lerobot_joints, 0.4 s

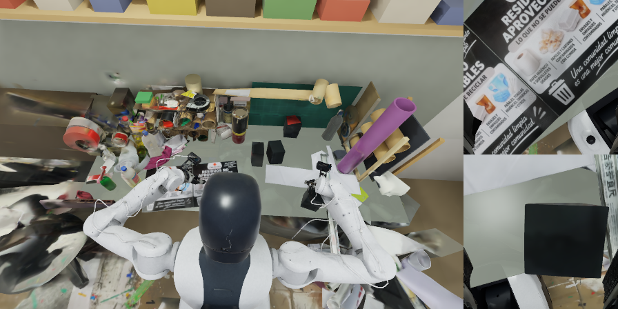R joints -22 1 29 -111 1 38 57, 426 -471 199, 48 -14 -87, -29 -96 -1, 119. L joints 37 -25 -42 -122 16 13 -60, 439 191 219, 50 -35 -79, -57 -82 0, 119. Camera -101 -22 1281, 54 2 -84, 5 -100 1
{"right_j1.pos": -22.3, "right_j2.pos": 1.3, "right_j3.pos": 28.5, "right_j4.pos": -111.4, "right_j5.pos": 0.5, "right_j6.pos": 38.2, "right_j7.pos": 57.4, "right_grip.pos": 99, "left_j1.pos": 36.7, "left_j2.pos": -24.6, "left_j3.pos": -42.4, "left_j4.pos": -122.4, "left_j5.pos": 15.7, "left_j6.pos": 13.3, "left_j7.pos": -60.1, "left_grip.pos": 99}

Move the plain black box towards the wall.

{"right_j1.pos": -22.6, "right_j2.pos": 4.0, "right_j3.pos": 27.9, "right_j4.pos": -112.1, "right_j5.pos": 2.0, "right_j6.pos": 37.3, "right_j7.pos": 56.0, "right_grip.pos": 100, "left_j1.pos": 36.7, "left_j2.pos": -24.6, "left_j3.pos": -42.4, "left_j4.pos": -122.4, "left_j5.pos": 15.7, "left_j6.pos": 13.3, "left_j7.pos": -60.1, "left_grip.pos": 100}
